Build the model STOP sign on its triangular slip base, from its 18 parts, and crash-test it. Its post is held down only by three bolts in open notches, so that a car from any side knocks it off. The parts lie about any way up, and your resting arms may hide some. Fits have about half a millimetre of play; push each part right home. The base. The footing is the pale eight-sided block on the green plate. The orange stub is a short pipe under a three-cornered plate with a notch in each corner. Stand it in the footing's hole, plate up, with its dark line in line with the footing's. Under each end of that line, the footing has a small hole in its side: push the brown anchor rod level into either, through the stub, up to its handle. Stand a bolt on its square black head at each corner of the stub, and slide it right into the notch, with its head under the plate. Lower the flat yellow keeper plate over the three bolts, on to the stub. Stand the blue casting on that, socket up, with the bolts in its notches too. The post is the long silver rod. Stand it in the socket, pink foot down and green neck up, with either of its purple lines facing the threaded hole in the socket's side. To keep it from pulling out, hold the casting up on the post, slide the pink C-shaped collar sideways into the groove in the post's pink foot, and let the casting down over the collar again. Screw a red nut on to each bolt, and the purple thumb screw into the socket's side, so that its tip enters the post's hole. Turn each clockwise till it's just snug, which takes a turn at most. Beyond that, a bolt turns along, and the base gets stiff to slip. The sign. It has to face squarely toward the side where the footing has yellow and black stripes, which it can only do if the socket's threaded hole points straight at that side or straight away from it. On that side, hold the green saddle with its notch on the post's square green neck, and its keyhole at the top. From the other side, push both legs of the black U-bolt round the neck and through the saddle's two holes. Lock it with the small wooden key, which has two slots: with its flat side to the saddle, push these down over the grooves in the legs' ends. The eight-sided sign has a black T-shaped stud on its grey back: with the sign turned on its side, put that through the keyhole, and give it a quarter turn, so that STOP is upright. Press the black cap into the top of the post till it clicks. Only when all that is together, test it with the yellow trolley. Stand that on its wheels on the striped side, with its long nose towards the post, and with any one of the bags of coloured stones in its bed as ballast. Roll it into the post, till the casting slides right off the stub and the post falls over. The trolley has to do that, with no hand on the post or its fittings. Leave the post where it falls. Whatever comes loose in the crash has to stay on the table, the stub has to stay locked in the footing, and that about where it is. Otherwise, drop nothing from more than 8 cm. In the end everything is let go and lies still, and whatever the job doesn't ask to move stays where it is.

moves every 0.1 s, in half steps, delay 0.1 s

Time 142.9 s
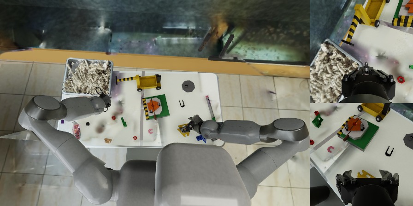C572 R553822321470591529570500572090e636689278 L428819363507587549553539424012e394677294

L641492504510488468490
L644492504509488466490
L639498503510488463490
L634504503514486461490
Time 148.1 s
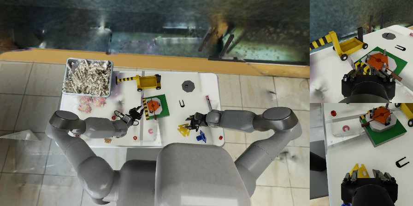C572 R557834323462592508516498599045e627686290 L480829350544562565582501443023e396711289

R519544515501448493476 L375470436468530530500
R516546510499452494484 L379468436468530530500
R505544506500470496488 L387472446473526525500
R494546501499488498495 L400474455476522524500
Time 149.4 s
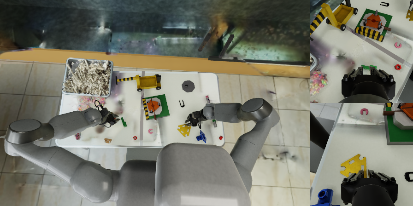C572 R558848326466594493478499598017e613694301 L443822329535591524558499419023e378685272

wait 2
R497506499
R496510500500498500500
R496512500
R496512500
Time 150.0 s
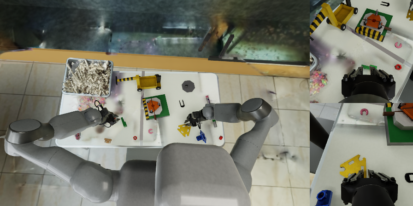C572 R557849326465594493478499597017e612695301 L443822329535591524558499419023e378685272

R495514498
R496514497
R497514499
R496514500
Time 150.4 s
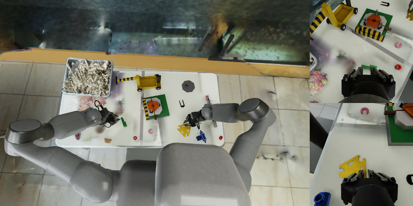C572 R556851325466594493477499597017e611697302 L443822329535591524558499419023e378685272

R496512500
R497508499
R500506500
R500506500
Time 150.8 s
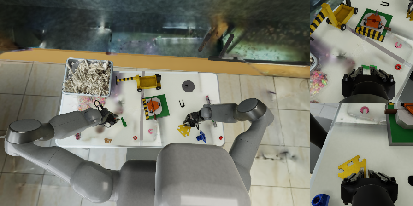C572 R556853325466594493477499597017e610698302 L443822329535591524558499419023e378685272

R500508500
R500500500
hold
hold
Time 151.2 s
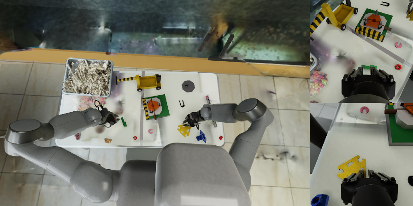C572 R555853326465594493477499597017e610698302 L443822329535591524558499419023e378685272

hold
R500502500
hold
R500502500500500500483
R500502500500500500483
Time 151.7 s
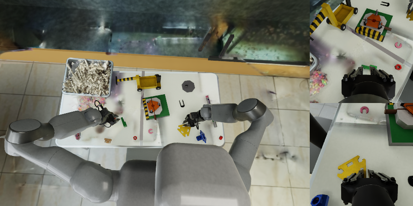C572 R555853326466594493477499597013e610698302 L443822329535591524558499419023e378685272

R500502500500500500490
R500502500500500500492
R500502500500500500492
R502502499500500500492
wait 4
R498472501
R497442504
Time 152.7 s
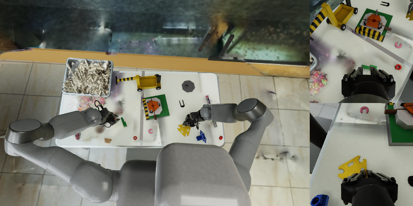C572 R555853325466594493477499597008e610697302 L443822329535591524558499419023e378685272

R477422521501510502492
R462422535501518502492
R438430546501518502492
R427438556501518502492
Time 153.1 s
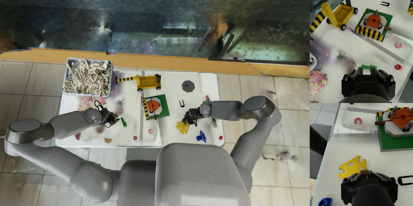C572 R551840329466594496486499599008e612689302 L443822329535591524558499419023e378685272

R418448558501516502492
R415454557501512502492
R412458561501510502492
R414458565501512502492
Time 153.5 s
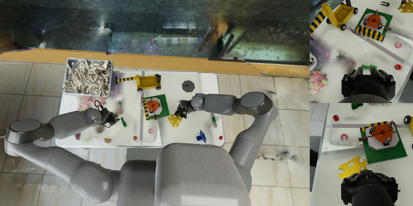C572 R536831340465594499498500600008e607686305 L443822329535591524558499419023e378685272

R414460565503512501492
R413462563503512501492
R410464565503512501492
R410468565501514502492
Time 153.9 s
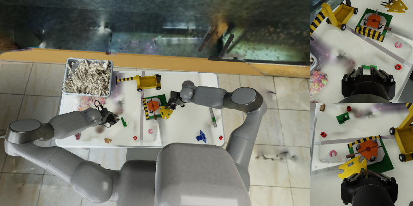C572 R520824352465594503508499600008e597686310 L443822329535591524558499419023e378685272

R409488563501520502492
R409506563501526502492
R439526534500516500492
R468538512
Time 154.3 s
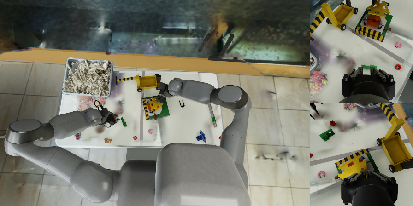C572 R504822365466594509523499597008e586690314 L443822329535591524558499419023e378685272

R492534502
R496522502500502500492
R498510501
hold
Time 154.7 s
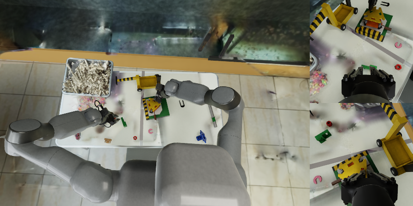C572 R502828365466594509525499597008e582695314 L443822329535591524558499419023e378685272

hold
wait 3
R498504501
R498508501501500502492
R499510498
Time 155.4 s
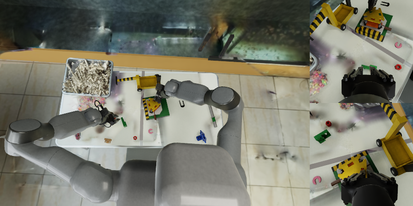C572 R502828366466593510525499597008e581696314 L443822329535591524558499419023e378685272

R502510499501500502492
R503508501
R504508500
R504506500
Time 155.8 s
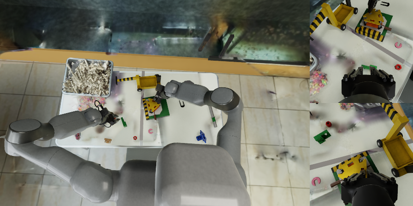C572 R501830365464593510525499597008e581697314 L443822329535591524558499419023e378685272

R504506500
R504506500
R504506500e507512496
R504506500e507514496
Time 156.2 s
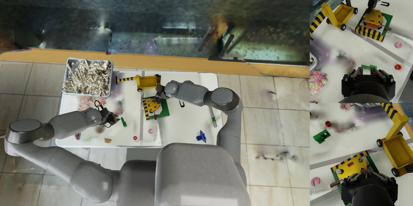C572 R501830366464593510525499597008e582698314 L443822329535591524558499419023e378685272

R504508498
R500500500
R500500500
hold
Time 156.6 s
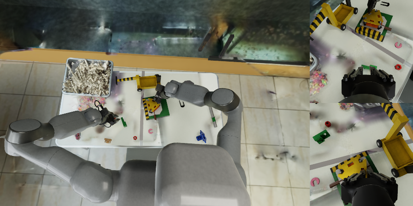C572 R501830366464593511525499597008e582699314 L443822329535591524558499419023e378685272

hold
hold
hold
R502502499
R502504499
R502504499
R502506499
R504506498
R500500500
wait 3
R504500498
R504498495
R506498495
